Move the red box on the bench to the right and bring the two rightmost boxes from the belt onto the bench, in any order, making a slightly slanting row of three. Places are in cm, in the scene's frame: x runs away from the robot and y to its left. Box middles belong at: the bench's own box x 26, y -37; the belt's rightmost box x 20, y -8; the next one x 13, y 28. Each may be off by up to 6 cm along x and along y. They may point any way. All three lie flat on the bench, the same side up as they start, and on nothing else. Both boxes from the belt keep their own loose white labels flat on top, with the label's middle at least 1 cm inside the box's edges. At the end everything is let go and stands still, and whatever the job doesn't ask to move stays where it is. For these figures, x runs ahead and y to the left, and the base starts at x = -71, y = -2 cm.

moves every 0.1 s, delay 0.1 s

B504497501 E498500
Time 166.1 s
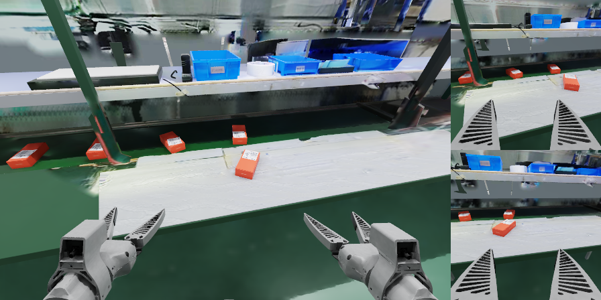C535 R575611327499537593600499502119e554561166 L445606327501533595600503498118e441557163 E500536

B509495500
B513493500
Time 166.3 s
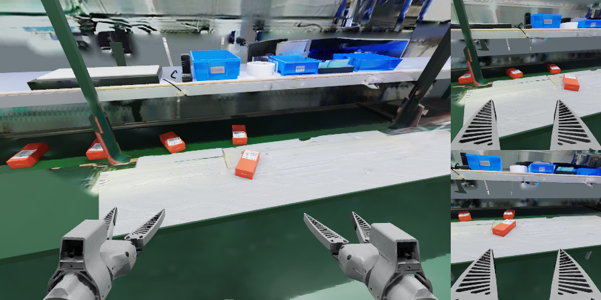C535 R575611328499537593600499502119e554561166 L445606328501533595600503498118e442557163 E500536

B517491500
B518489499
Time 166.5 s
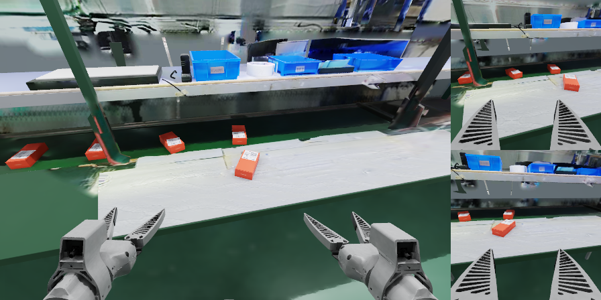C535 R576609327499537593600499502119e554559165 L445603327501533595600503498118e442555162 E500536

B519489499
B519489499
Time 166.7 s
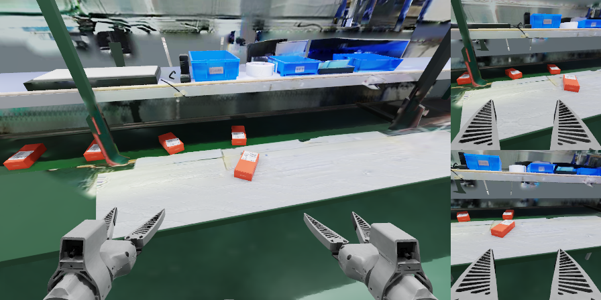C535 R576609327499537593600499502119e555559165 L446603327501533595600503498118e442555162 E500536

B519489499
B519489500
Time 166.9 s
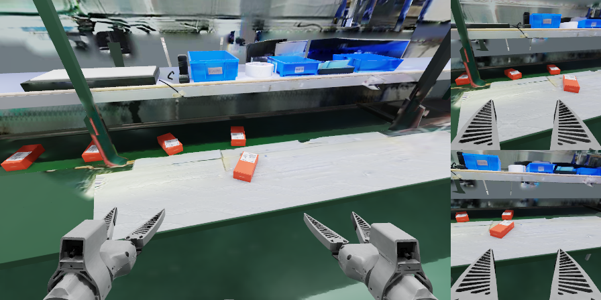C536 R574613329497537593600499504119e556563166 L443607326499533595600503500118e444559161 E500536

B519489500
B519489499
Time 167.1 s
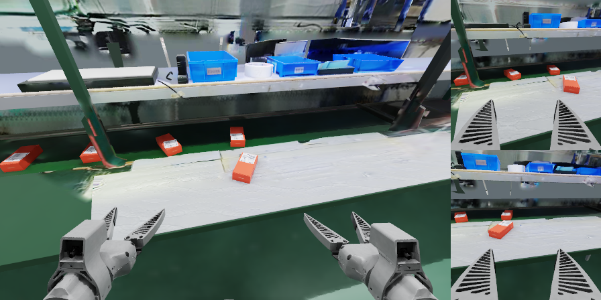C535 R571606329498537593600499503119e551556167 L440600328500533595600503499118e439552163 E500536

B519489499
B519489499
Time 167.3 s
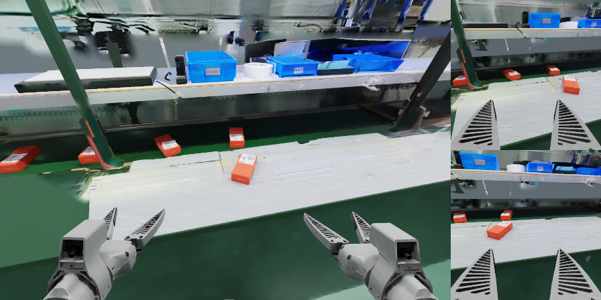C536 R573613325499537593600499502119e551563163 L443608325501533595600503498118e439559161 E500536

B520489499
B520489499
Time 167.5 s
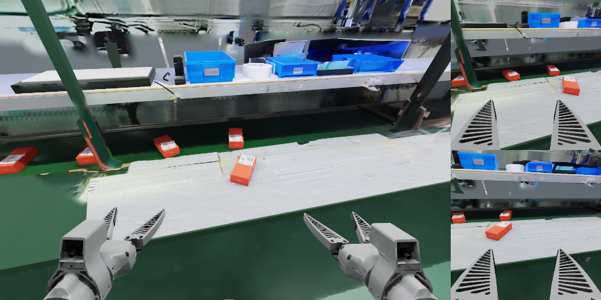C535 R572615327499537593600499502119e551565165 L442609327501533595600503498118e438560163 E500536

B520489499
B519488499
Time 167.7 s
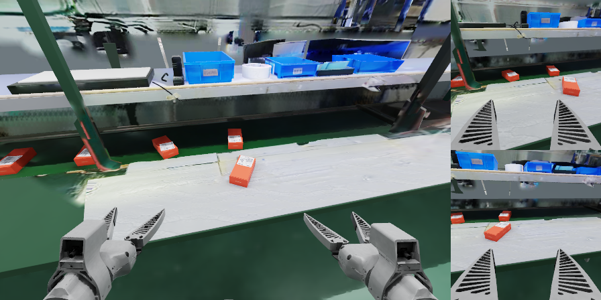C536 R573610328498537593600499502119e552560166 L442605328501533595600503498118e440556164 E500536

B519488498
B519488498
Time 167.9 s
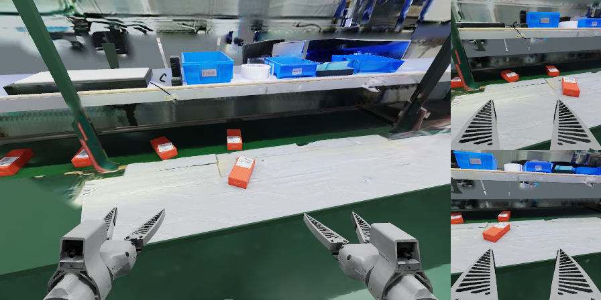C535 R573614330497537593600499504119e555564168 L443609328499533595600503500118e442560163 E500536

B519489499
B519489499
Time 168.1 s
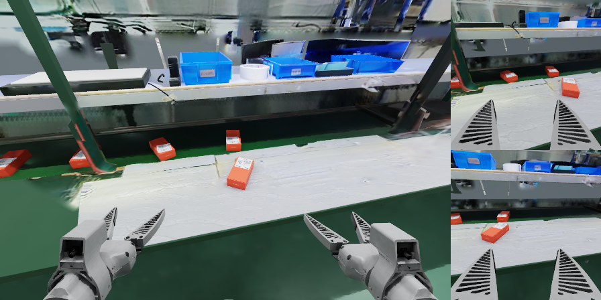C536 R572612327499537593600499502119e550562165 L442607327502533595600503497118e438558163 E500536

B519489499
B519489499
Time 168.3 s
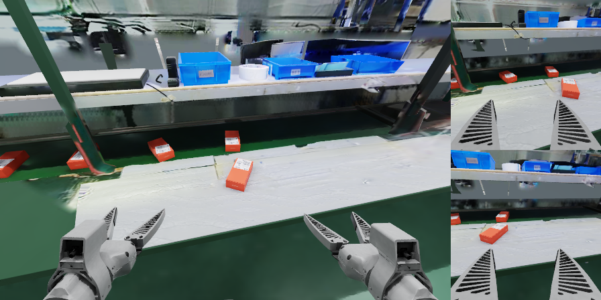C536 R573615328498537593600499502119e552565166 L443609327501533595600503498118e440561163 E500536

B519489499
B520489499
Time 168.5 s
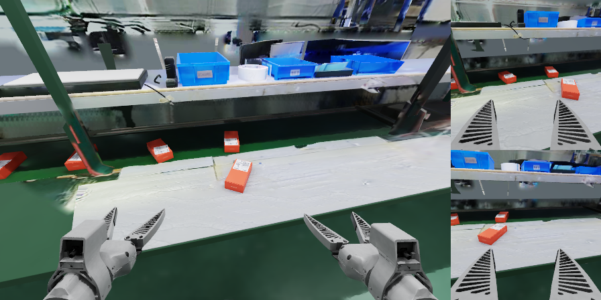C535 R574612329498537593600499503119e554562167 L443607328500533595600503499118e441558163 E500536

B520489498
B520489498
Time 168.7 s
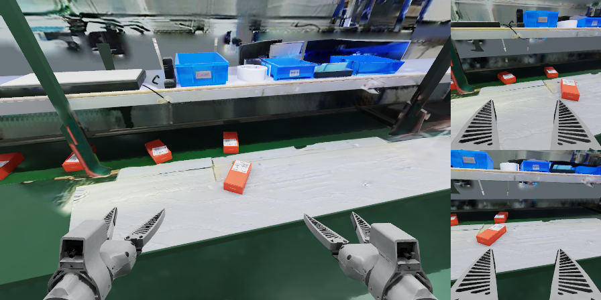C536 R570608328499537593600499502119e548559166 L439603328501533595600503498118e436554164 E500536

B519489499
B519489499
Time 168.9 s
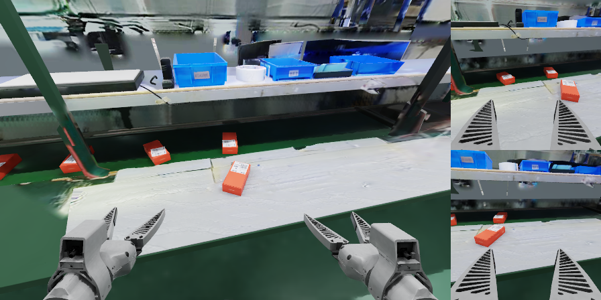C536 R573613335498537593600499503119e553563173 L443608334500533595600503499118e441559169 E500536

B519489499
B519489499
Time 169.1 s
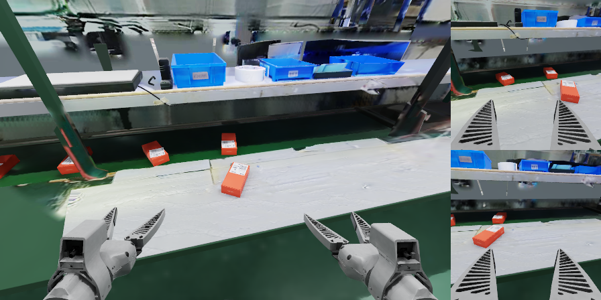C536 R574610328498537593600499502119e553560166 L443605328501533595600503498118e441556163 E500536

B519489499
B519489499
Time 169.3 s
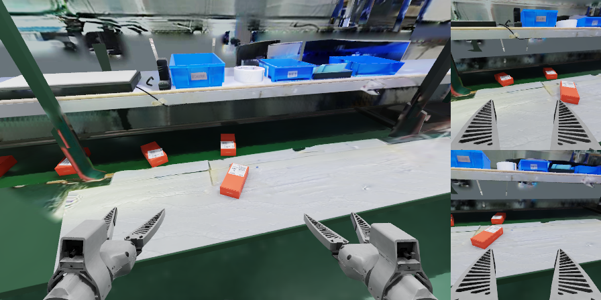C536 R576615331499537593600499502119e554565169 L445610331501533595600503498118e442561167 E500536

B519489498
B519489498
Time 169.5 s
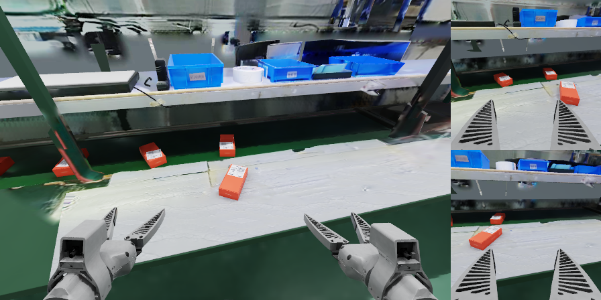C536 R576615331499537593600499502119e554565169 L445610331501533595600503498118e442561167 E500536

B519489499
B520489499
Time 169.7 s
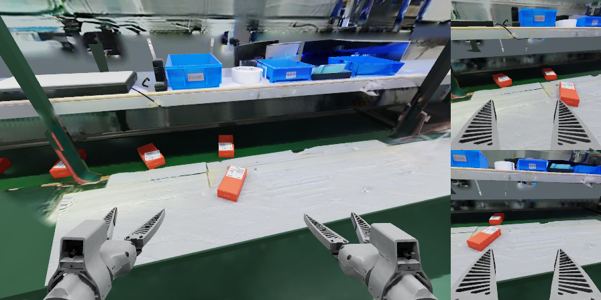C536 R574612328501537593600499500119e549562166 L443607331503533595600503496118e436558166 E500536

B520489499
B520489499
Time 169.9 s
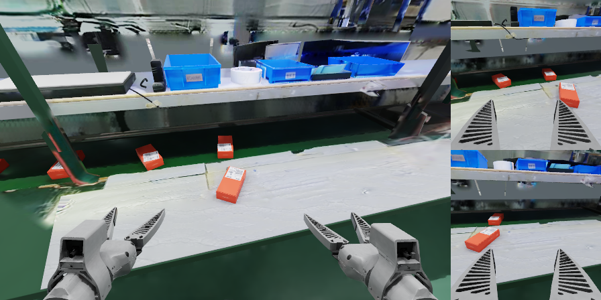C536 R574606327499537593600499502119e552557165 L444601327502533595600503497118e440552163 E500536

B519489499
B519488499
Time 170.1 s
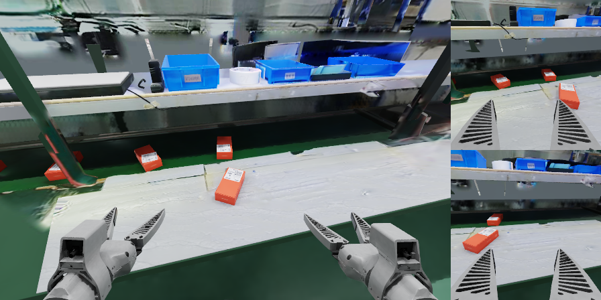C536 R573613328497537593600499504119e555563166 L443608326500533595600503500118e442559162 E500536

B519488498
B519489498
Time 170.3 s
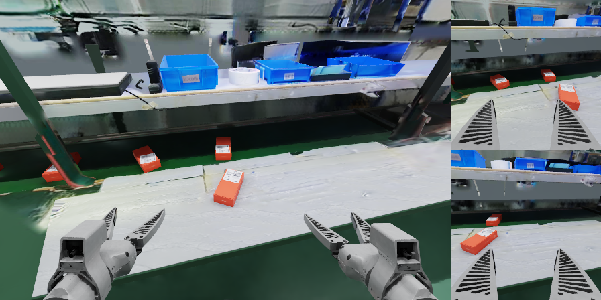C536 R573611328499537593600499502119e551561166 L442606328501533595600503498118e438557164 E500536

B519489499
B519489499
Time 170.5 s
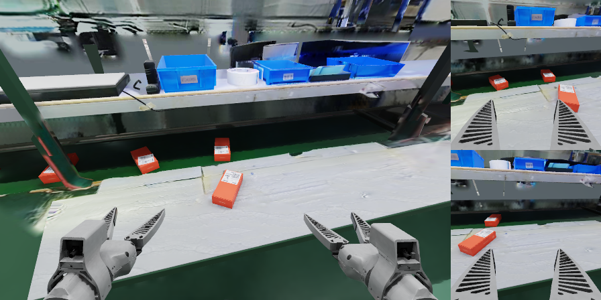C535 R576615326498537593600499503119e556565164 L446609325500533595600503499118e444561161 E500536

B519489499
B519489499
